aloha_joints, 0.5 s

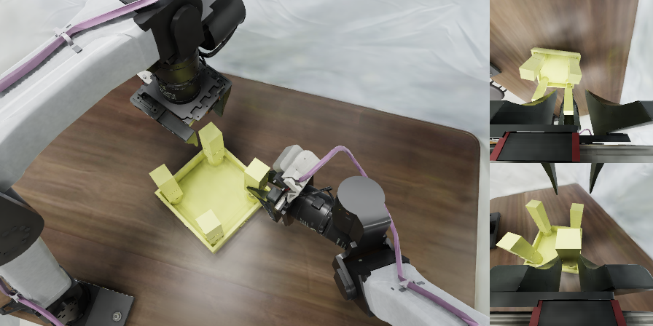R joints 34 93 29 49 -35 -9, 276 16 103, 34 92 -20, 94 -35 0, 29. L joints -24 108 107 -86 -8 -94, 324 124 176, 9 11 -99, 94 -34 5, 62. Camera 83 -15 683, 36 10 -93, 27 -96 0
[-0.418, 1.889, 1.859, -1.507, -0.135, -1.633, 0.71, 0.588, 1.616, 0.500, 0.862, -0.608, -0.149, 0.34]

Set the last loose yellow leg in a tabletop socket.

[-0.418, 1.889, 1.860, -1.507, -0.135, -1.633, 0.71, 0.585, 1.624, 0.505, 0.844, -0.609, -0.155, 0.00]
